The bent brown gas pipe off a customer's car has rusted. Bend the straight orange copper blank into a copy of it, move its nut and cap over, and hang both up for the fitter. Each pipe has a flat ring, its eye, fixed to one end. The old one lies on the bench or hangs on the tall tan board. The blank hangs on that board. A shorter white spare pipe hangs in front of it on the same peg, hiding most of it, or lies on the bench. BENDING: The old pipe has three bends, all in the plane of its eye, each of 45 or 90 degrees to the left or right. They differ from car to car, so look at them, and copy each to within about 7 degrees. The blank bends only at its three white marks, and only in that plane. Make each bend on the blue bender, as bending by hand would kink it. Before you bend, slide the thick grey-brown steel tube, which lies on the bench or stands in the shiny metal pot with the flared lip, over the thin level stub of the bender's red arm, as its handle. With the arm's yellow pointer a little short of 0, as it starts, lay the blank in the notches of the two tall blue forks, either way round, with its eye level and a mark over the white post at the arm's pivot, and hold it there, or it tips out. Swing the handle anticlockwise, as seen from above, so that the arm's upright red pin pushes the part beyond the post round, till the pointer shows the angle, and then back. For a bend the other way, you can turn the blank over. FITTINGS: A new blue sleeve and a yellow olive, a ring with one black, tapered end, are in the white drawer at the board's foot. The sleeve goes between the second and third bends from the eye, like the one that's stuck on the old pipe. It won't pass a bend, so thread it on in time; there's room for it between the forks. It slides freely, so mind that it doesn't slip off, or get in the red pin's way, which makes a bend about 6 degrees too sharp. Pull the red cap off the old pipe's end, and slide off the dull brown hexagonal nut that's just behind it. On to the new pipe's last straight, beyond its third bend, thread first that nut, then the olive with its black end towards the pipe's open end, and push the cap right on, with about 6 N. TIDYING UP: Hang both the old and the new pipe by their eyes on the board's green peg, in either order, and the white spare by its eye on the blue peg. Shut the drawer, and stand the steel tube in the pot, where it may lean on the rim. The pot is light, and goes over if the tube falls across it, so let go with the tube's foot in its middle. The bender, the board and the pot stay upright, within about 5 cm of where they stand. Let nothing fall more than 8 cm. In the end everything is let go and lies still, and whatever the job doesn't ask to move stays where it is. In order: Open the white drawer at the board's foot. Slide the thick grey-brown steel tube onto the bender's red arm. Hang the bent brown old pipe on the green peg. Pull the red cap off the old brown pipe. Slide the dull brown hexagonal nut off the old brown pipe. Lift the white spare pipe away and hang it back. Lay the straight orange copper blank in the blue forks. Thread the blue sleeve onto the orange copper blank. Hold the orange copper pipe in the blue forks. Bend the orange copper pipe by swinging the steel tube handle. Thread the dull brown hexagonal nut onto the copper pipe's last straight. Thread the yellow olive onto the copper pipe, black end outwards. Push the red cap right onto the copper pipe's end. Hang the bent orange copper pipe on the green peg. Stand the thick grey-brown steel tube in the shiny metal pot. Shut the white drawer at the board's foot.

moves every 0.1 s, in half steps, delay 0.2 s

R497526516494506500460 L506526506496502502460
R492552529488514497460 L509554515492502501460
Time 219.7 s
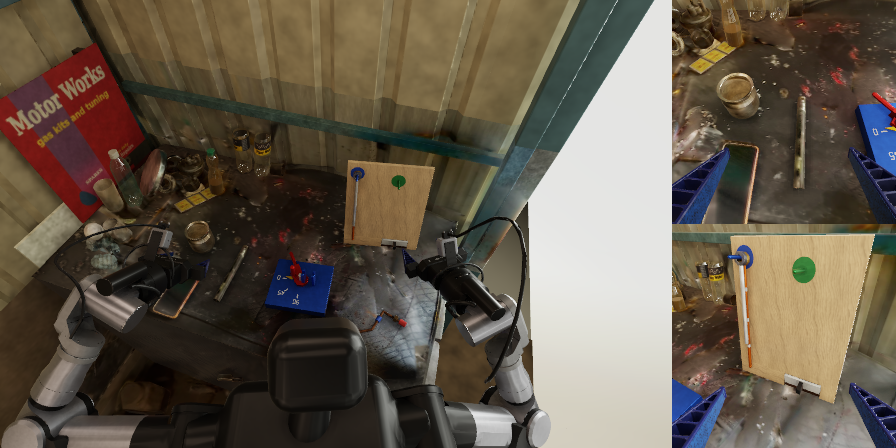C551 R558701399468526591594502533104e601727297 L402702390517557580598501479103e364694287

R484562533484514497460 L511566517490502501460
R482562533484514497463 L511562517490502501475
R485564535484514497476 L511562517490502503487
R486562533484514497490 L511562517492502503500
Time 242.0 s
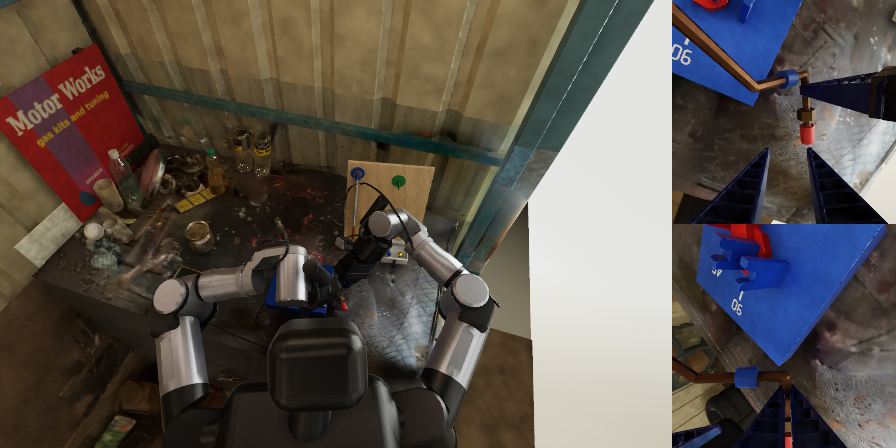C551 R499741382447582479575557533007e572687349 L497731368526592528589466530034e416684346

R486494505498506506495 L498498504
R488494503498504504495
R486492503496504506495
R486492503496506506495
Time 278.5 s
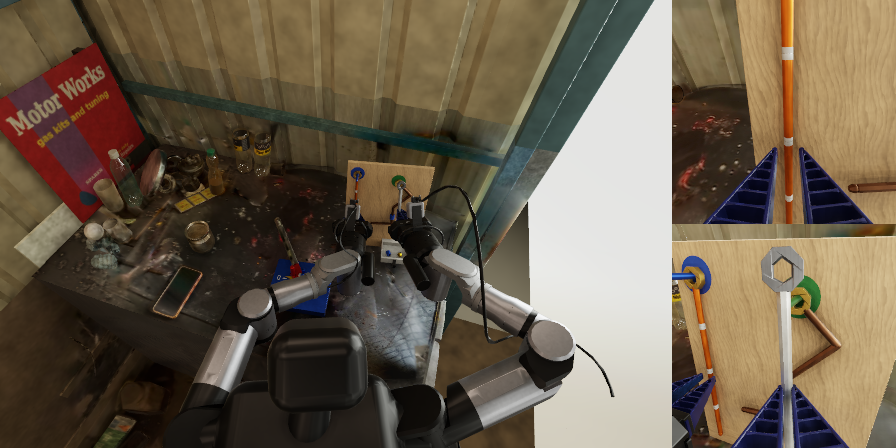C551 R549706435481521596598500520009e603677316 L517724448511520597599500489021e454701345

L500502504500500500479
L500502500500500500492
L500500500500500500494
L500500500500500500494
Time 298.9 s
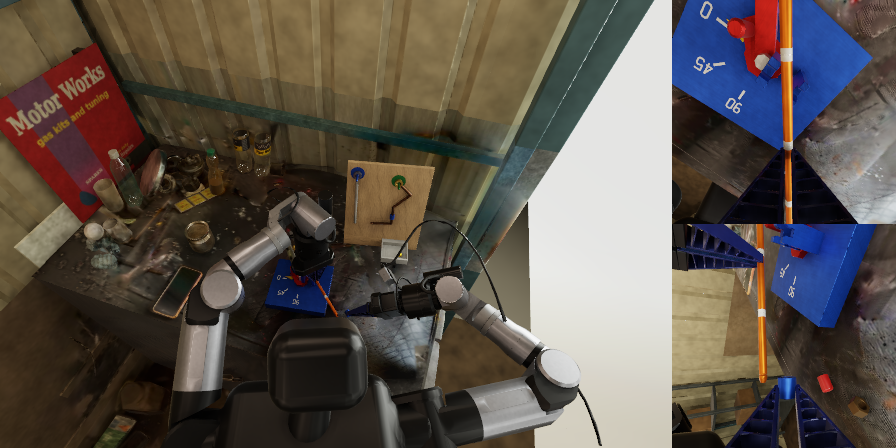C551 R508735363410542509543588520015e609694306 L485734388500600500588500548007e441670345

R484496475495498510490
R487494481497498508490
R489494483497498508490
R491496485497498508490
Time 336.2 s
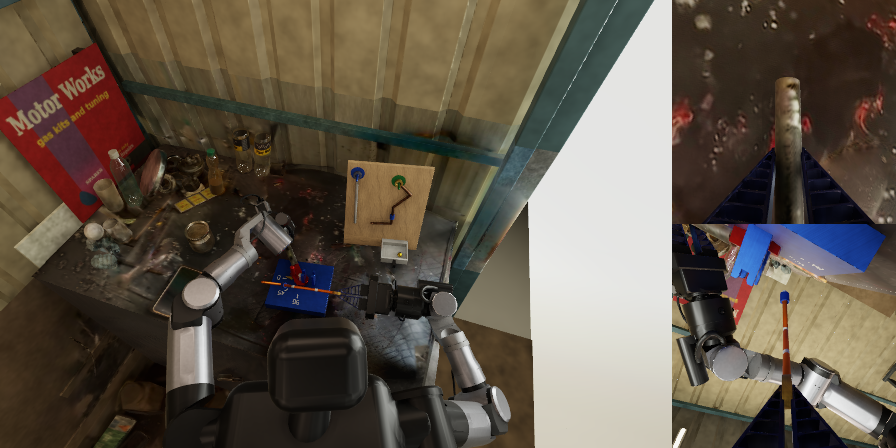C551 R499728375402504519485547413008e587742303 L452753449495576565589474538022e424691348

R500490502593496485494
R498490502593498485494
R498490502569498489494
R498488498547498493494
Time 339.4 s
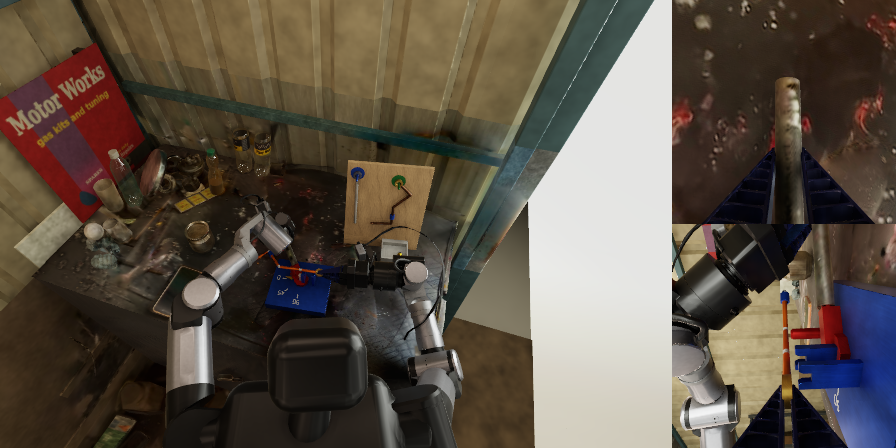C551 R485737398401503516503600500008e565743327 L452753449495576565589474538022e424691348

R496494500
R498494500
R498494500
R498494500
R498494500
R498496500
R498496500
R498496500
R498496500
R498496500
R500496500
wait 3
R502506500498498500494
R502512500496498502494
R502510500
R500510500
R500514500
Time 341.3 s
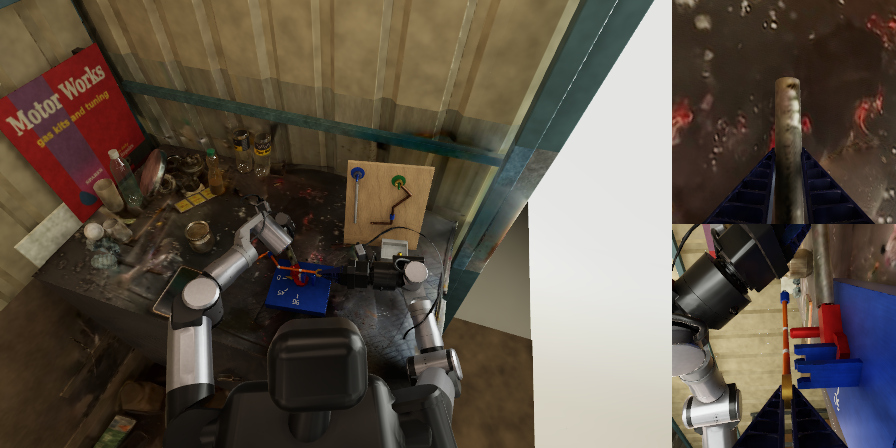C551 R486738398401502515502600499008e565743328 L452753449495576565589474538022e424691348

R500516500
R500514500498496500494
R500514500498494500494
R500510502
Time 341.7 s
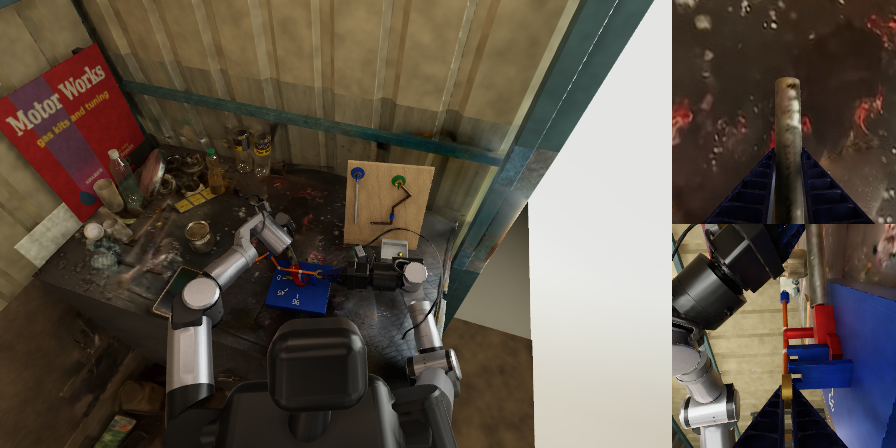C551 R486740398401502514502600499008e564743328 L452753449495576565589474538022e424691348

R500506500
hold
hold
hold
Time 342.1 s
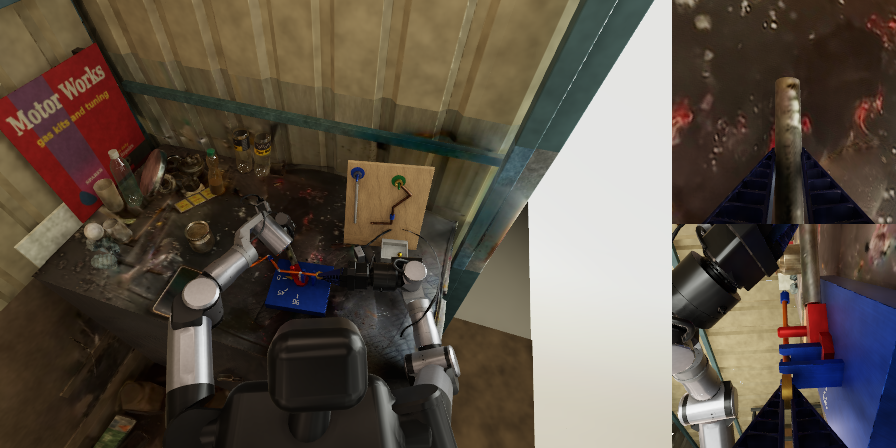C551 R486742398401502512502600498008e564742329 L452753449495576565589474538022e423691348

L473500486500484500490
L444500472500468500490
L459502479500478502490
L462502475498480502490
L443502462496468500490
L456504469496476500490
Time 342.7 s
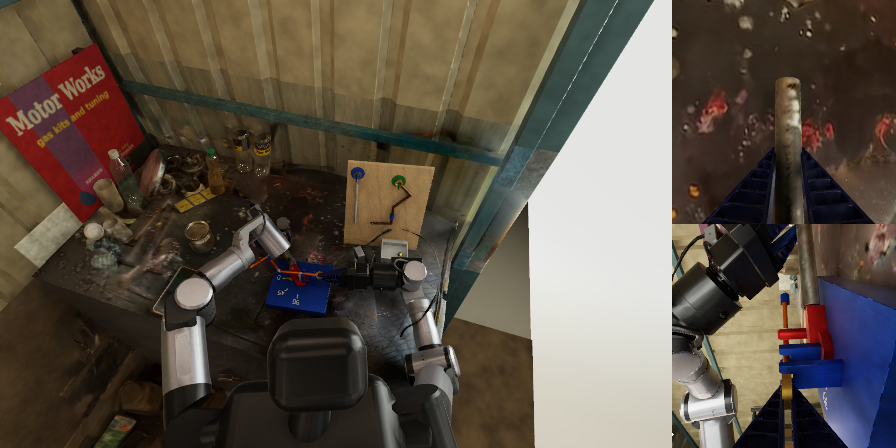C551 R486742398401502512502600498008e564742329 L446753446487576564582473550022e420690347

L460506467494478500490
L447506452492468497490
L461506463494476500490
L465506459494476500490
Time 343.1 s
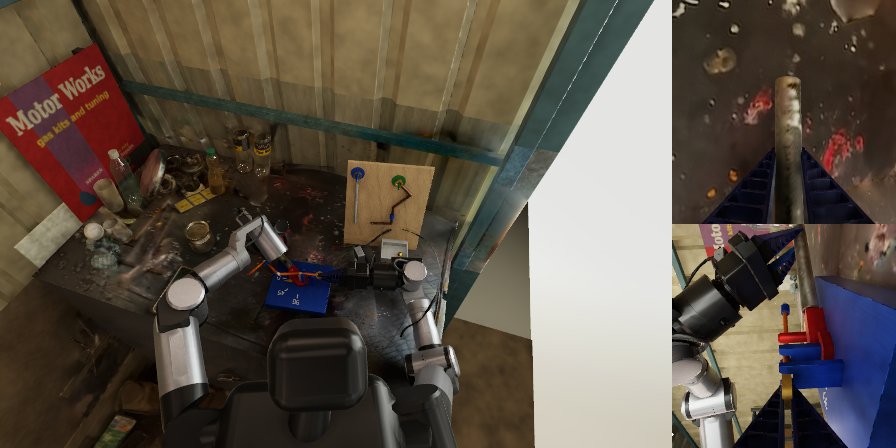C551 R486742398401502512502600498008e564742329 L436752439475578558569472567022e415688346

L454506445492468495490
L467506458494478498490
L471506456494476498490e480506495
L464506439494468496490e474508492
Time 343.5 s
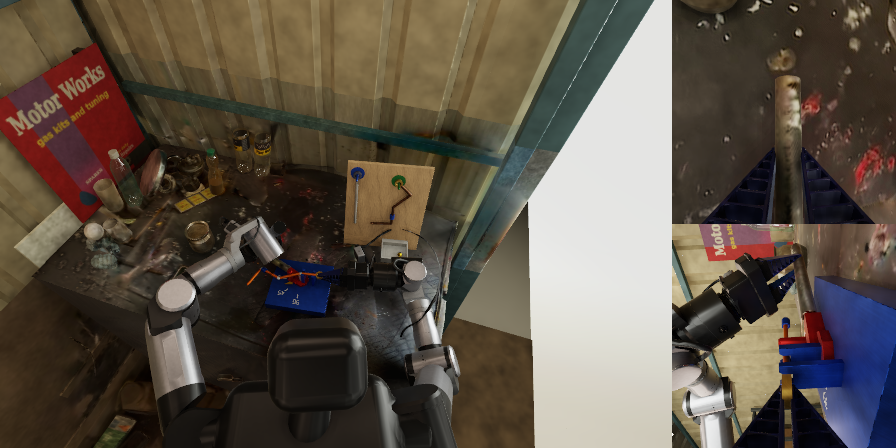C551 R486742398401502512502600498008e564742329 L429752431467580550554472579022e411686345

L473506454494478496490
L477506452494478496490
L473508434494466494490
L482506451494476496490
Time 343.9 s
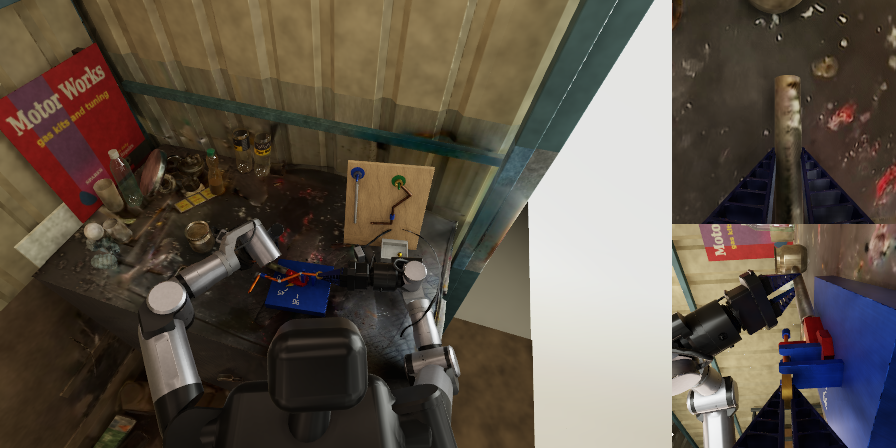C551 R486742398401502512502600498008e564742329 L424752422462582542538473588022e407686344

L486506449496478496490
L483508431496468494490
L488508449496478496490
L494508447494478496490
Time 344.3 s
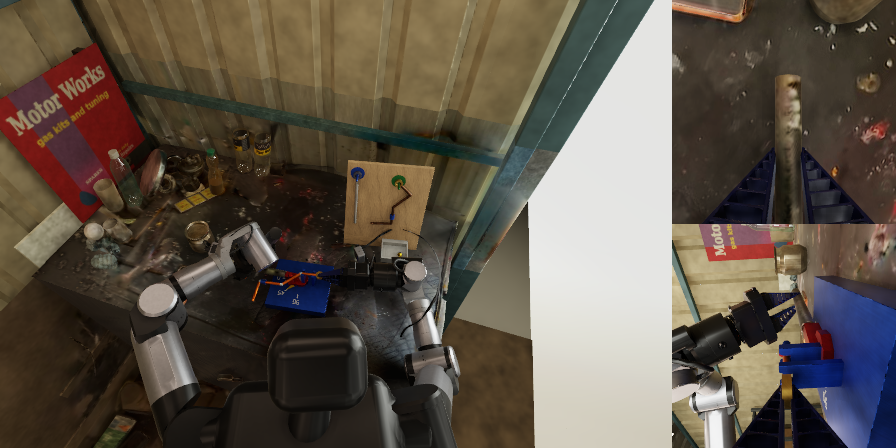C551 R486742398401502512502600498008e564742329 L421753412458585533518472594022e404685342

L493508427495468492490
L496508448496478494490e487482491
L500508446496478496490e493478491
L503508428496468494490
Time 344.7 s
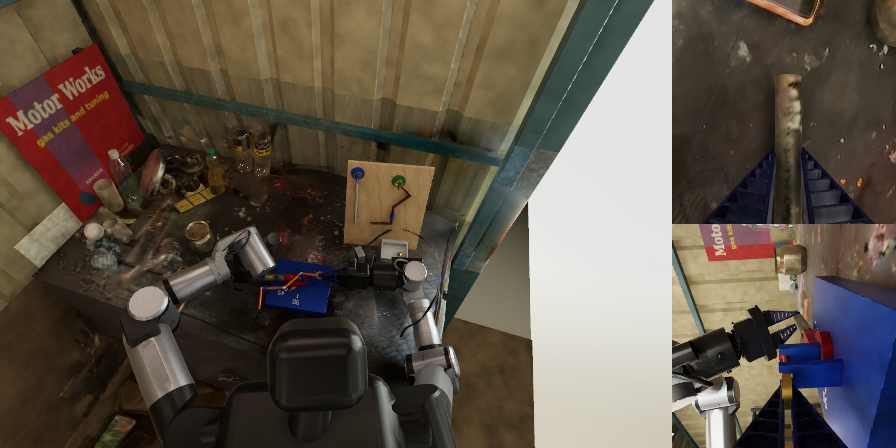C551 R486742398401502512502600498008e564742329 L420753401457587525499472596022e400684340

L504508446496480496490
L508508446496480496490
L515508429496468494490e495480492
L512508447496478496490e498474494
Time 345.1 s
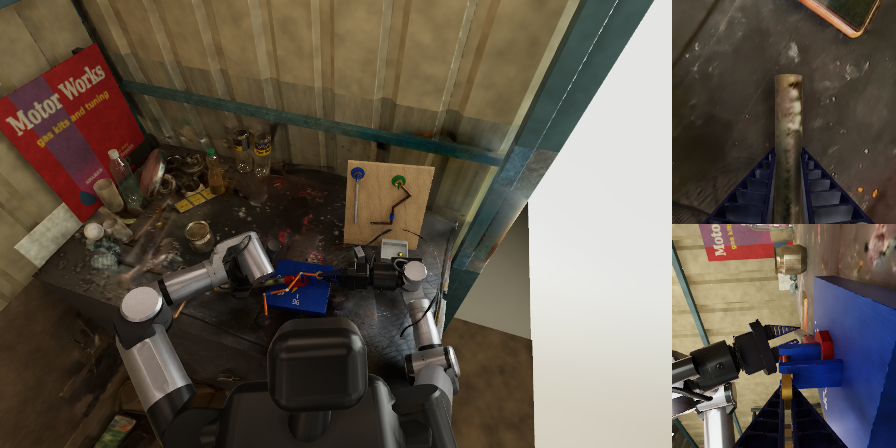C551 R486742398401502512502600498008e564742329 L420753392457588517481472594022e398681338

L516508451498480496490
L523508435499472492490
L522508441498476494490
L519508455498484496490e506478496
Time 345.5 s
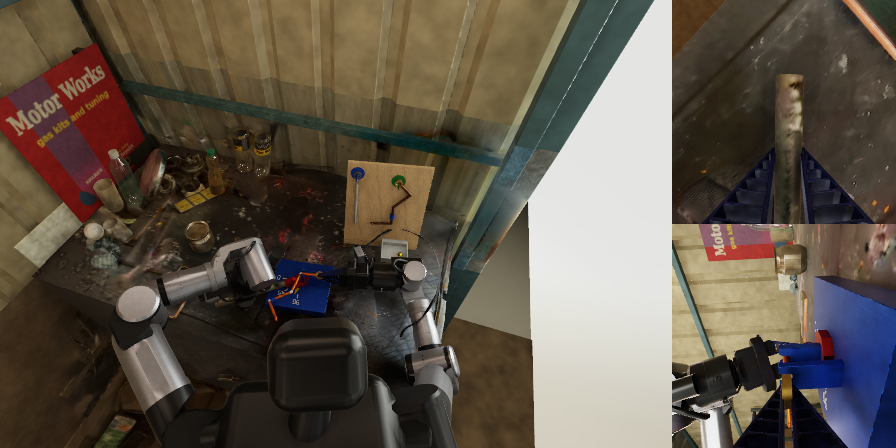C551 R485742398401502512502600498008e563742329 L423753381458590510461472588022e398677337

L519508461498486496490e508472497
L519508461498486496490
L514508473496492498490
L509508483494498498490
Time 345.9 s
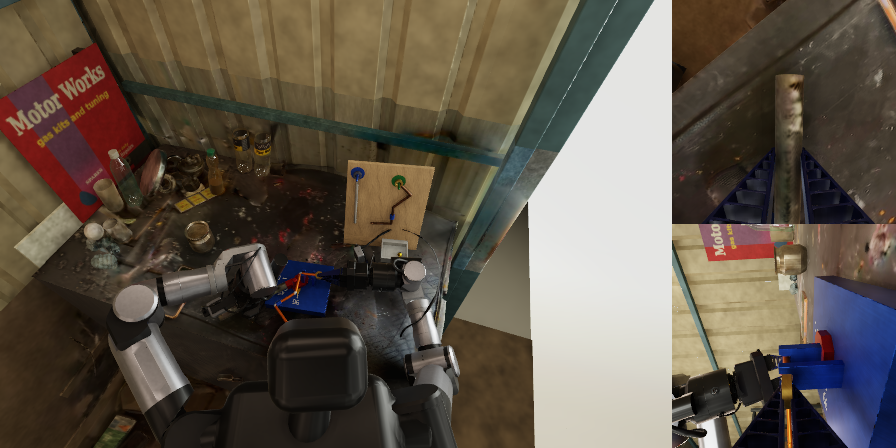C551 R485742398401502512502600498008e563742329 L426753374459591506449472581022e398674337

L507508486
L505508486
L491508513494516502490
L477508540492532505490
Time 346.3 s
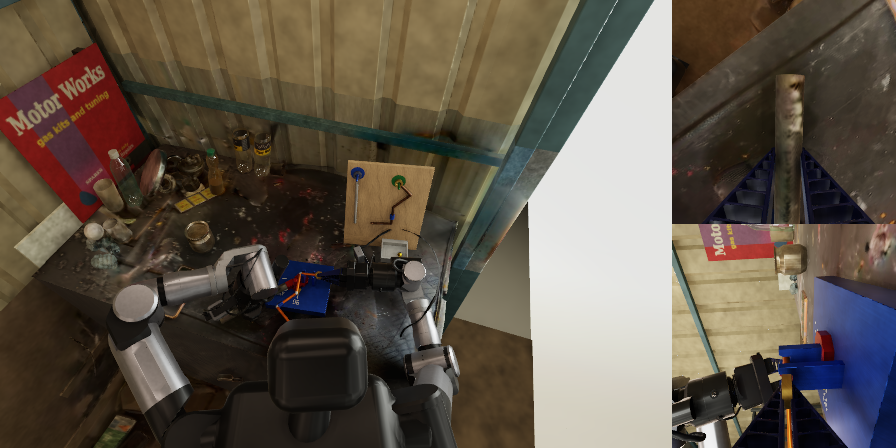C551 R485742398401502512502600498008e563742329 L427753373460591505446472580022e398674337

L480506533496520506490
L481504537498518506490e510488501
L474504554495530508490e510490503
L481502539498520506490
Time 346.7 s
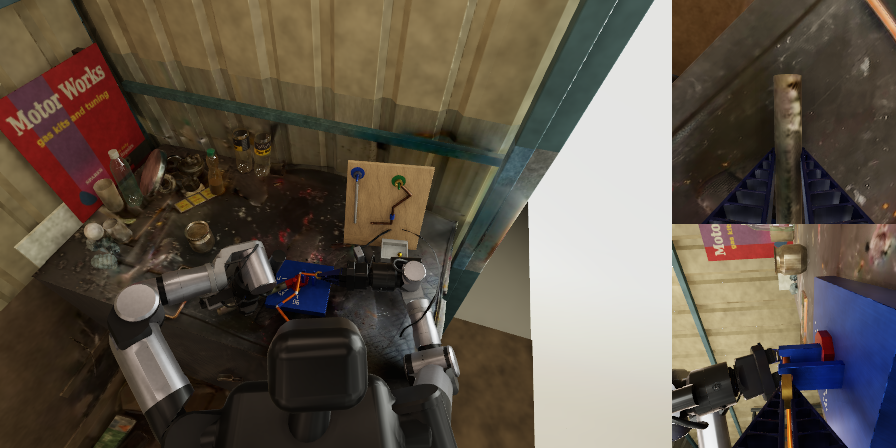C551 R485742398401502512502600498008e563742329 L424753379459591508461474588022e398674337

L485502539500520506490
L484504559497532508490
L487504539498520506490
R502478500500502500494 L491506539500518506490
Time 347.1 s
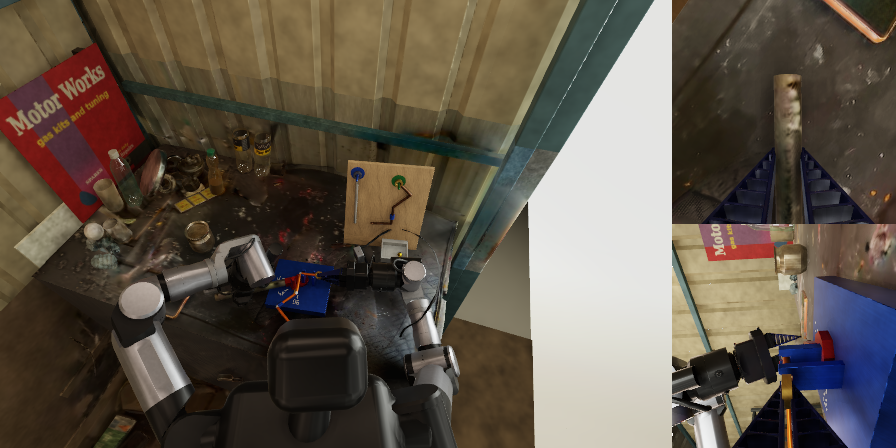C551 R485742398401502512502600498008e563742329 L421753388457589515477474594022e400673337

R502458498502506498494 L492504560499530508490
R502464498 L493506540498520506490
R519472483 L498506530498514504490
R536466467 L499504540500520506490
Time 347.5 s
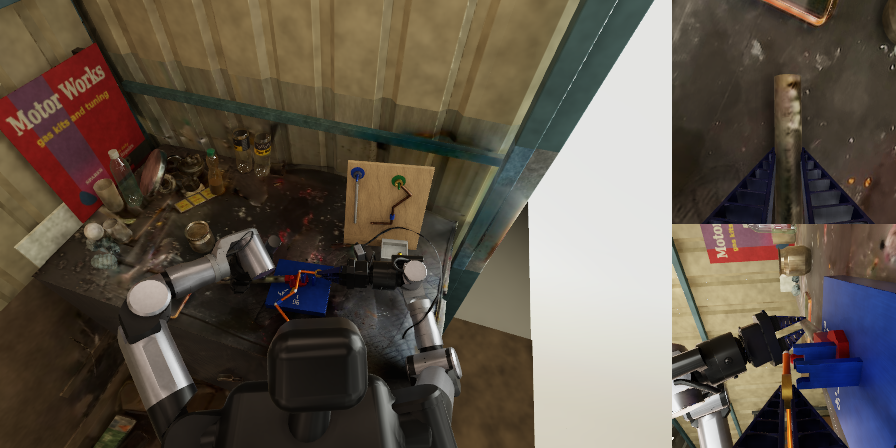C551 R485737397401503514503600498008e565742328 L420753400457587524499473596022e402675339

R543458461 L501506546500522506490
R543464457 L503506544500522506490
R545468453 L505504542502522506490
R547470453 L505504540502522506490
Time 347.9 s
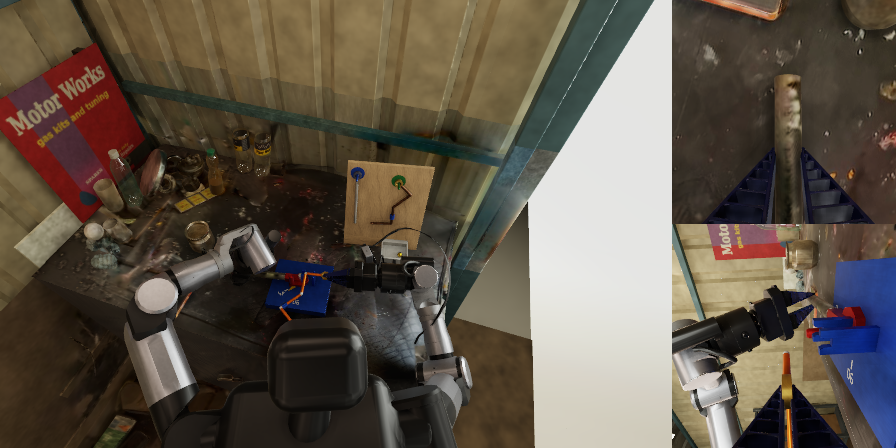C551 R491731390401503514503600498008e571743322 L421753409458586530515474595022e405676341

R534480468 L502504528500514506490
R535480466 L504506528500514506490
R541474457 L509506537502520506490
R547470453 L511504539502522506490
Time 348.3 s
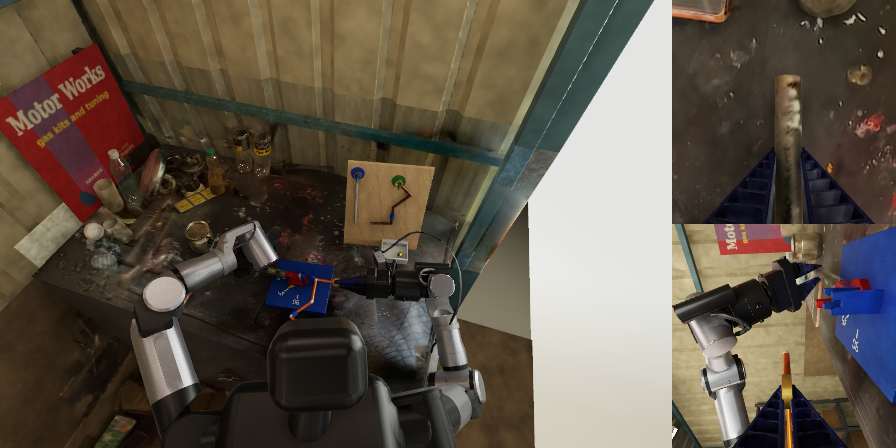C551 R499726382401503514503600498008e578744315 L423753417460584537529474592022e408677342

R532480468 L506504527500514504490
R515492487484502503494 L514506535502520504490
R504498498468502506494 L526504554504530506490
R502498502480500505494 L516506535502520506490
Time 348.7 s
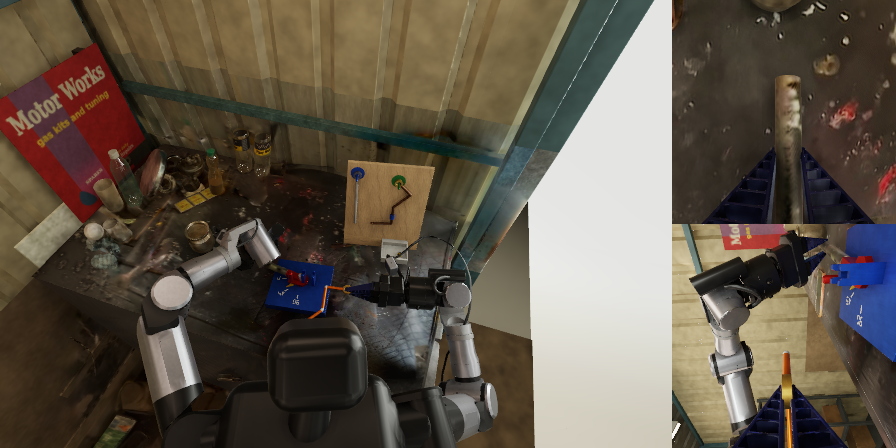C551 R506722374401503514502600496008e583743309 L426753424464582544544473586022e411679344

R502498502455502507494 L520506533502520506490e514522507
R502498502421502512494 L533504546504530506490
R502502502447502508494 L524506530502520502490
R502502504447502506494 L526506528504520504490
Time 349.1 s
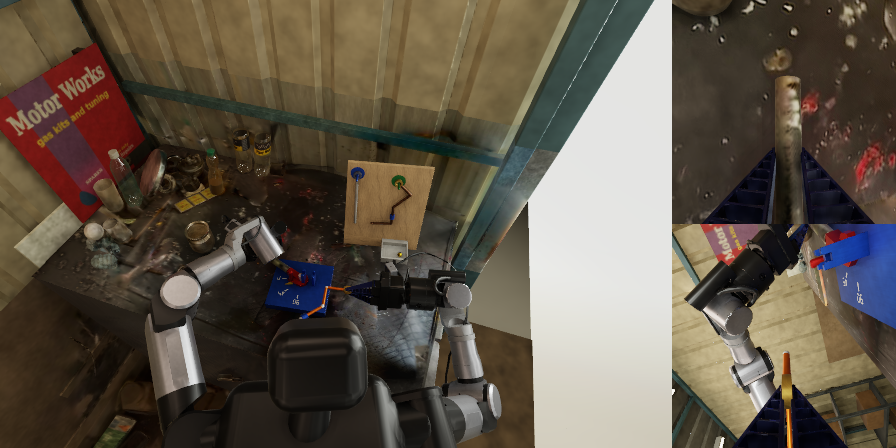C551 R506721374401502514497593464008e585742308 L431752434470579552561474575022e414681345

R502498502419504512494 L541504541506530506490
R502500502447504508494 L528506528502520504490
R500502500455502507494 L527506520500518502490
R502498502441502508494 L532504524502522502490
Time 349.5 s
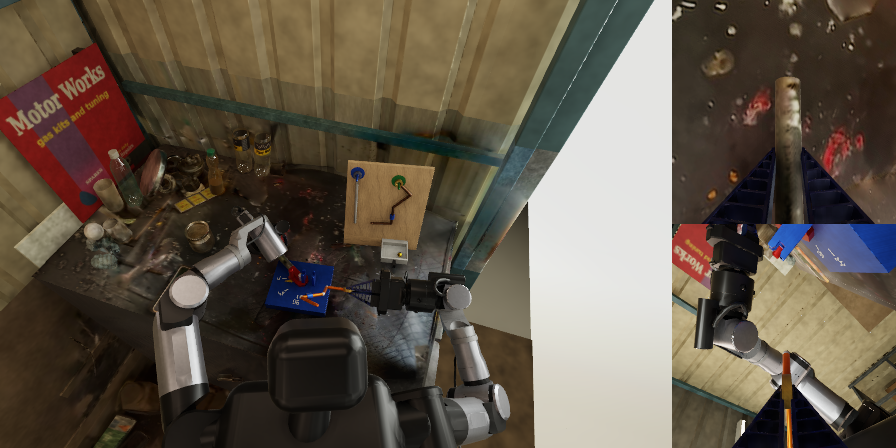C551 R507721374401502514491569428008e588741306 L438752440477577560573473563022e417684346

R502502500445502508494 L532504522502522502490
R500500500470502504494e502498494 L517506511500512502490
R500500500476500504494 L513506509500508500490
R502496502471500506494 L517506509500512500490
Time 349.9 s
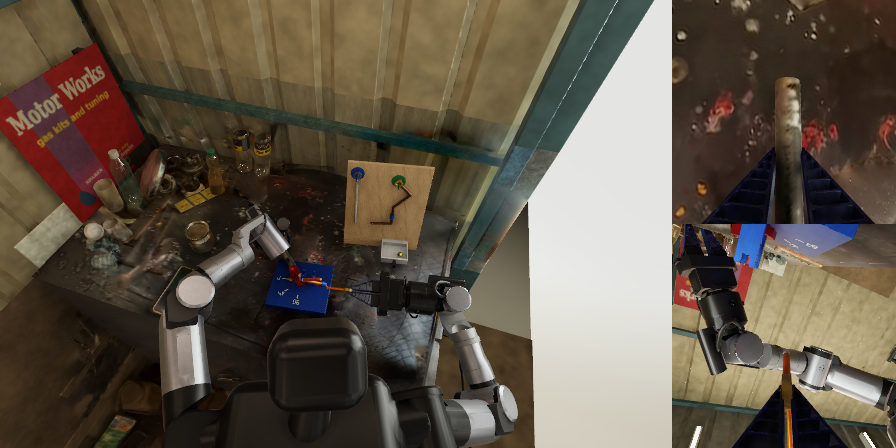C551 R507722374401502515487537408008e590738304 L445752445485576563582474551022e420686347

R502498502472502504494 L518506507500512500490
R502500504478502502494 L514506505498508502490
R500498500482502503494 L512506505498506502490
R502498502482502503494 L510504505500506500490
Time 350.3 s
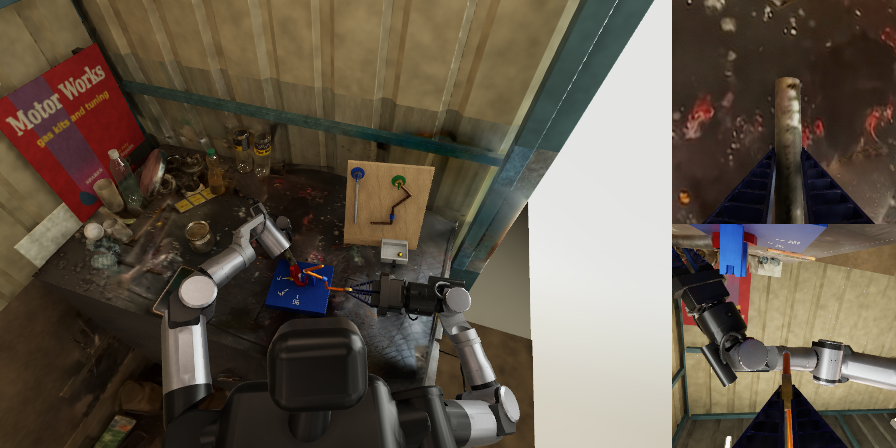C551 R507722374401502515486518403008e591738303 L448752447490575565586473544022e421687348

R502498500484500503494 L510504505500508500490
R502498502484500503494 L510504505498508500490
R502498504486502501494 L508504503
R502500504453504507494 L504504502
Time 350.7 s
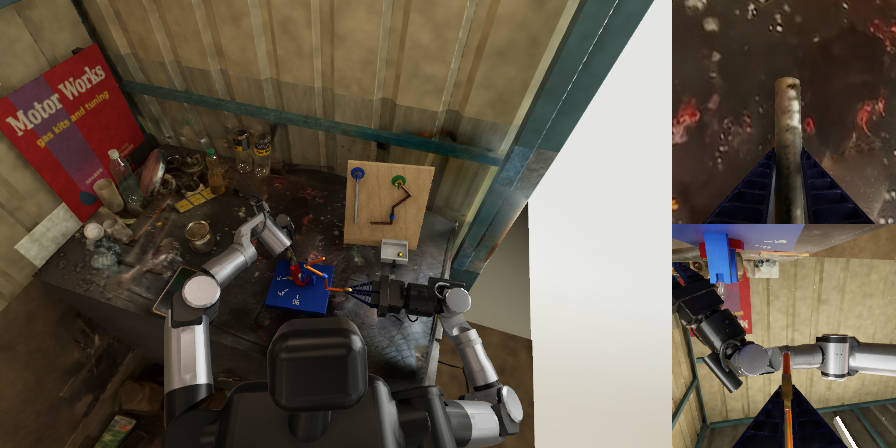C551 R506722374401502514486503401008e593737302 L451753449494576565588474539022e423687348

R500498500419504512494
R500502500409502513494
R500500500407502513494
R500502500407502513494
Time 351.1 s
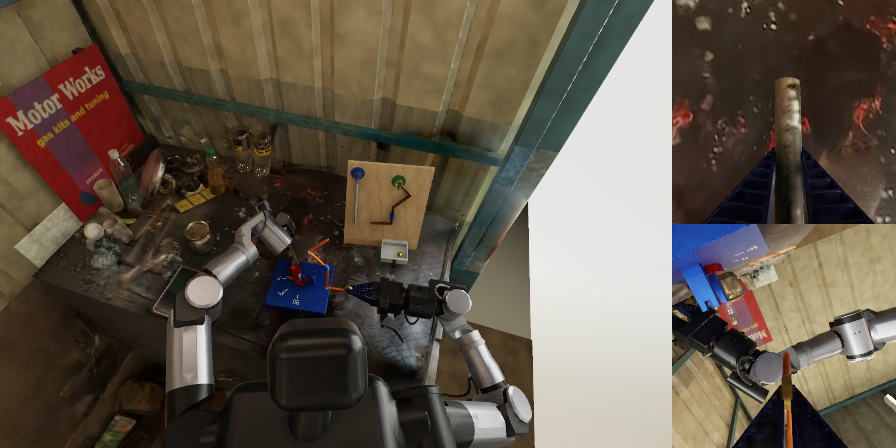C551 R507721374401502515486461409008e596732301 L452753449495576565589474538022e424688348

R500502498409502513494
R500502500407502513494
R500502500407502511494
R500500500433502507494
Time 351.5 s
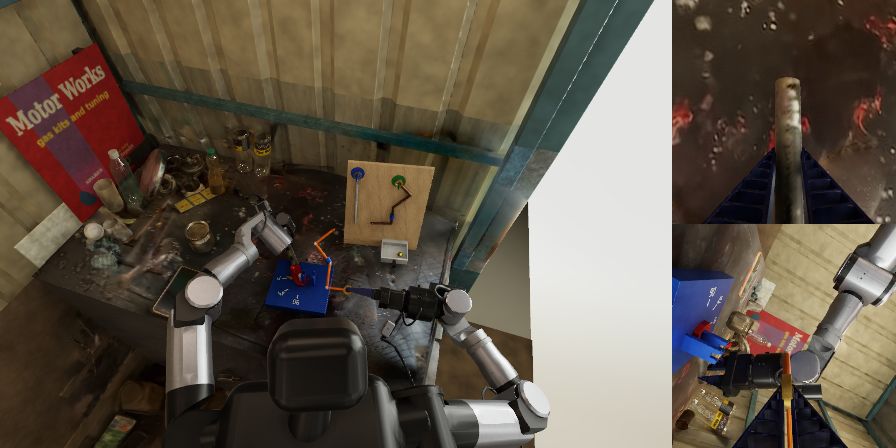C551 R507721374401501515492410457008e603723300 L452753449495576565589474538022e424688348

R498500498458502505494
R498500500480500503494
hold
hold
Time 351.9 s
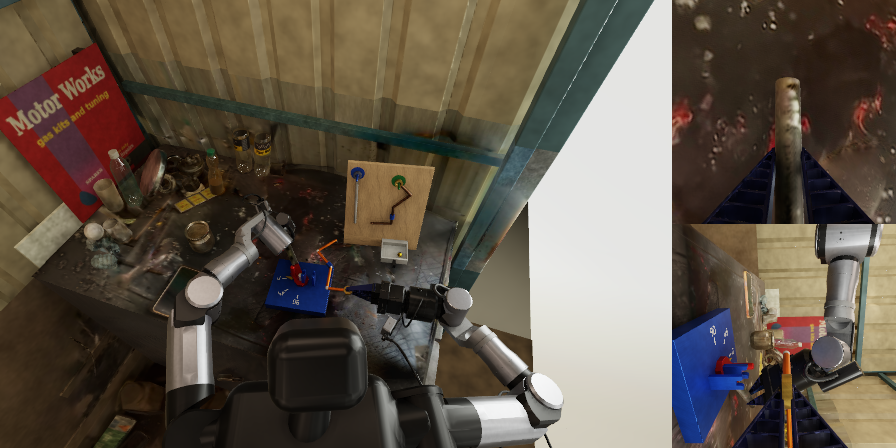C551 R507722374401502515498400500008e606715300 L452753449495576565589474538022e424688348

hold
hold
R502512500500486500494 L498500498500502500521
R500524498500472500494 L500500498500500500521
R502530504500468500494 L501476480500500500516
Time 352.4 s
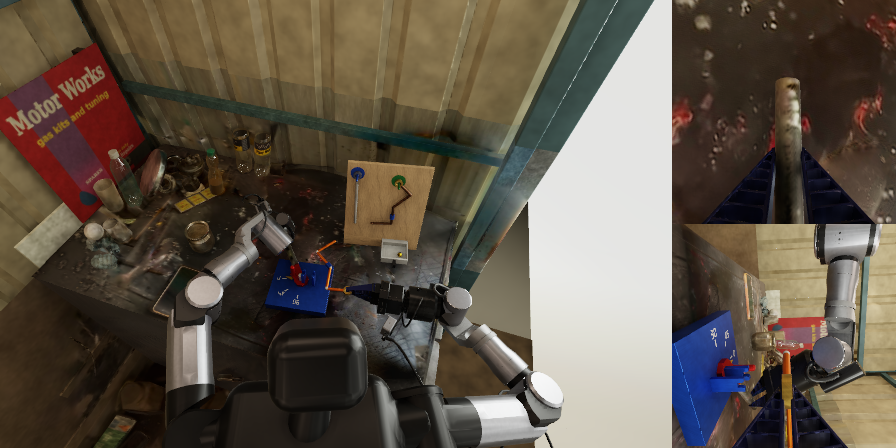C551 R506722374401503512498400501008e605715302 L452753449495576565589474538023e424688348

R502528504500468500494 L505452462
R502518506500480500494 L504454472
R500506506 L513462465500512496489
L514458451498516494489
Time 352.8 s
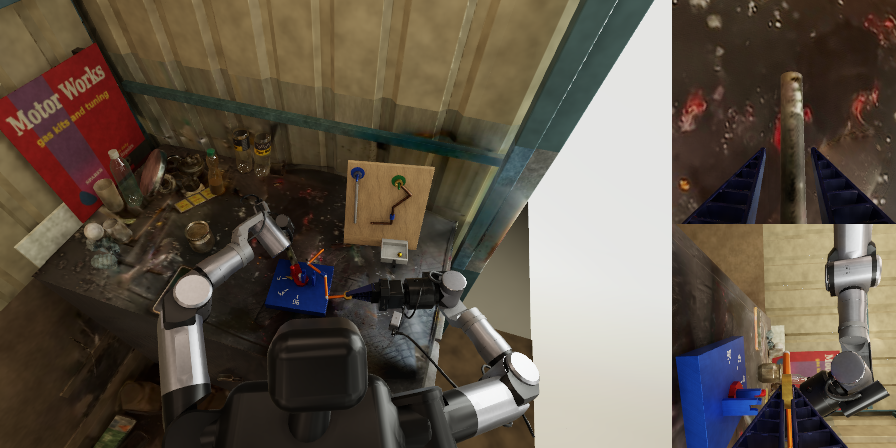C551 R507727373400503492497400501008e600719313 L452749445494576564589474539041e420684347

L515450453500516494493
L526454448499522492500
L522454443499526492500
L522452449499524492500
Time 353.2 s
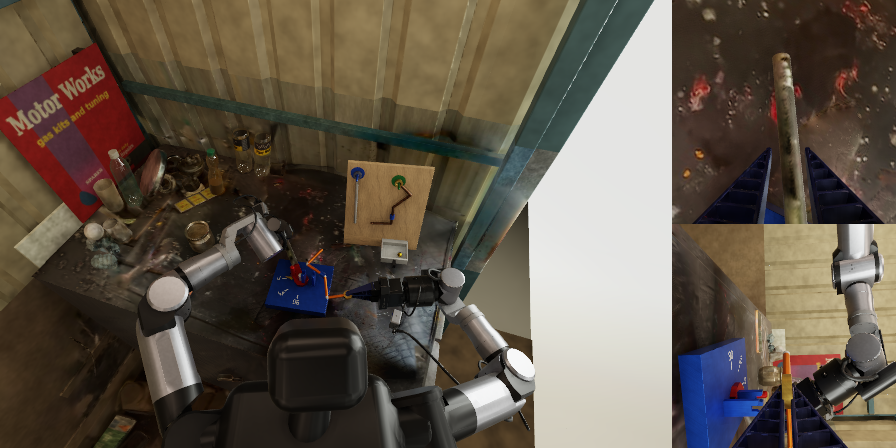C551 R507728373401503489497400501008e599720316 L454742435504577563592472529030e409678343

L528456448497528490500
L528456446497532488500e452502472
L525466454497534486500e458514477
L525478460495536486500
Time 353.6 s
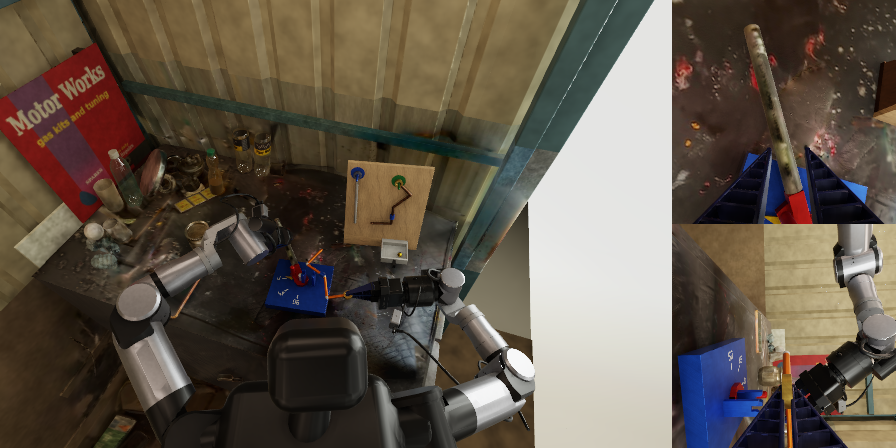C551 R507728373401503489497400501008e599720316 L459734424521578558594467511030e399675337

L522482470497534488500
L522482476497532488500
L522484476495532486500
L520484475495532486500
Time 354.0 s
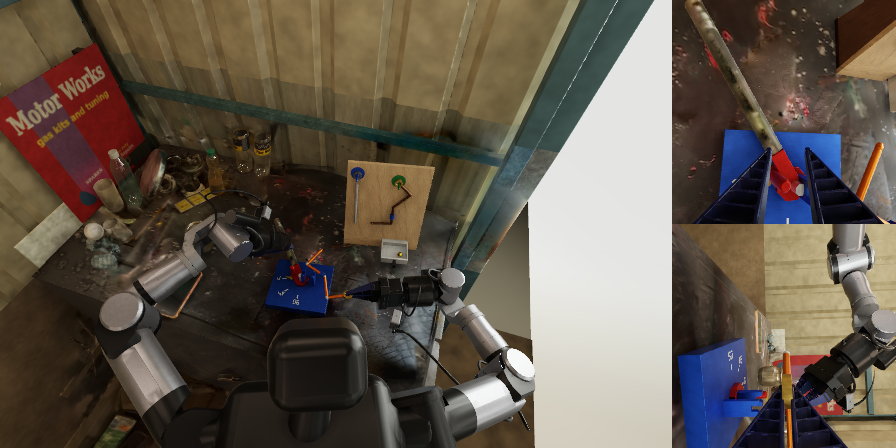C551 R507728373401503489497400501008e599720316 L465730415542577547590459486030e393678334

L522486474495532488500
L522486474495534488500
L520486475495530488500
L515488483497524490500
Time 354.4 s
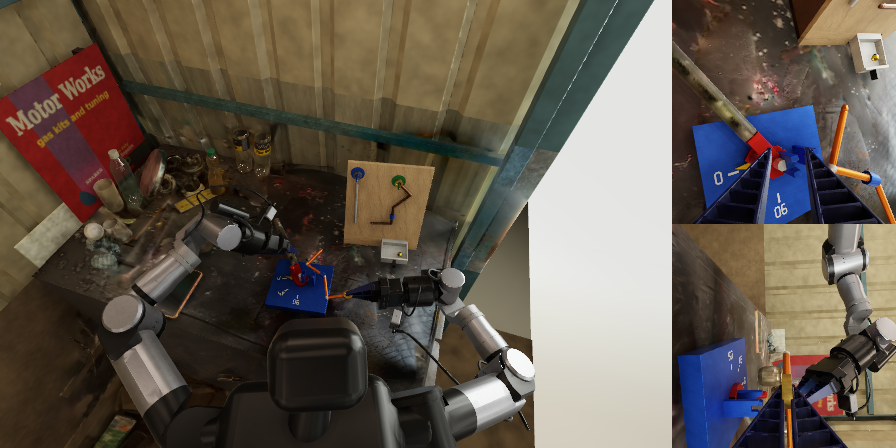C551 R507728373401503489497400501008e599720316 L469728409559574531580450466030e393682335

L513488485499520492500
L509492493498510494500
L506492494498508496500
L509492491498512496500
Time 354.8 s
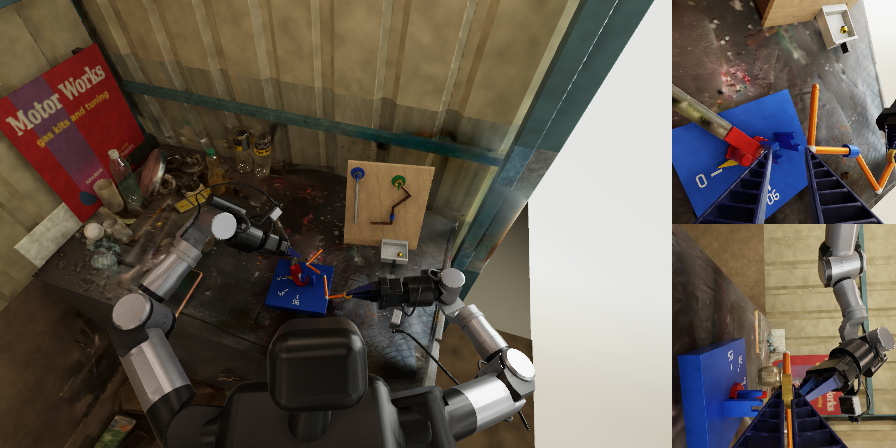C551 R507728373401503489497400501008e599720316 L472726405568571519570445455030e396685338

L511490491498512496500
L509490491498512496500
L509488491498512494500
L509488493498510494500
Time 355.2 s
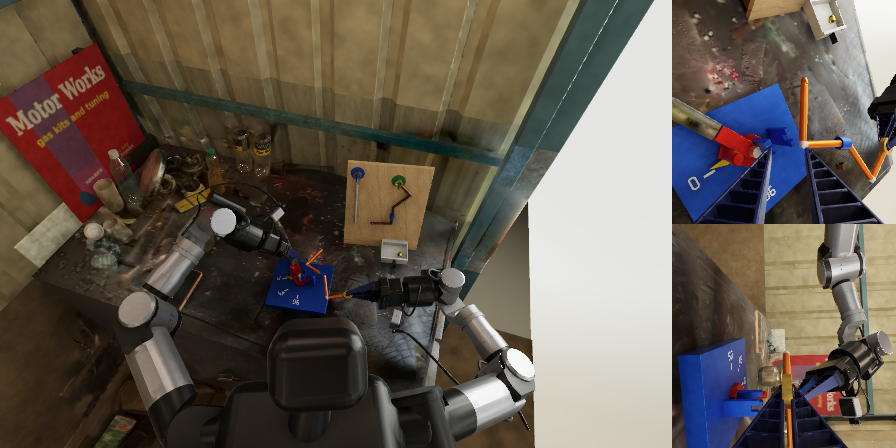C551 R507728373401503489497400501008e599720316 L473726403570570512565443450030e398686339

L506492498
L504494500
L502492500
L502492500
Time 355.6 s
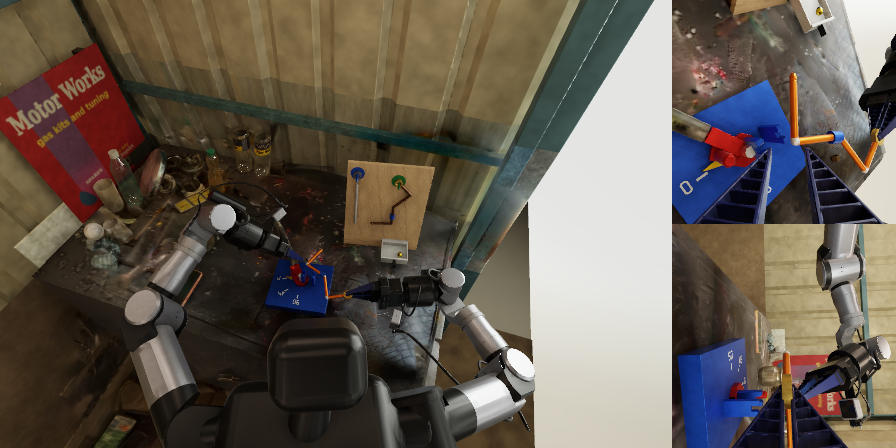C551 R507728373401503489497400501008e599720316 L475725402573568507560440447030e401687341

L502492500
L502492500
L502492500
L502492500
L502494500
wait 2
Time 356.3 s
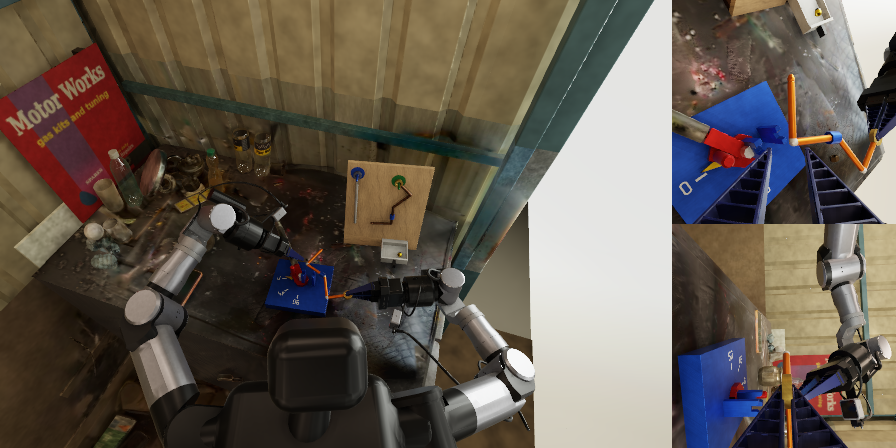C551 R507728373401503489497400501008e599720316 L475725402573568507560440447030e401687341

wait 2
L510508501
L520516499
L524520498500498500500
L516522499
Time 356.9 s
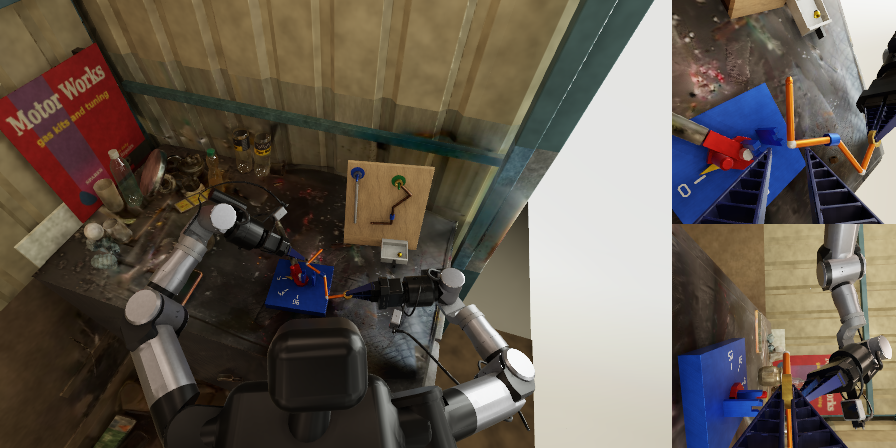C551 R507728373401503489497400501008e599720316 L476725402574567507560440447030e401687341

L508516499
L506514498
L508514501
L510516501
